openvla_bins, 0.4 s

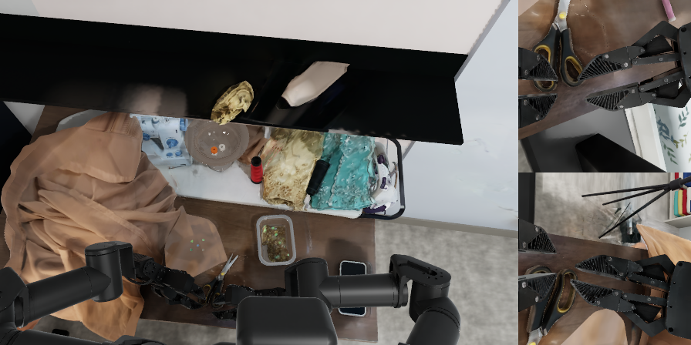R -116 380 1197, -72 30 63, 3 -89 46, 24. L -173 368 1206, 53 56 63, -36 83 -43, 18. Camera 1281, 2 -46 -89

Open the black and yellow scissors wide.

127 131 135 128 128 128 58 130 132 134 129 128 127 43
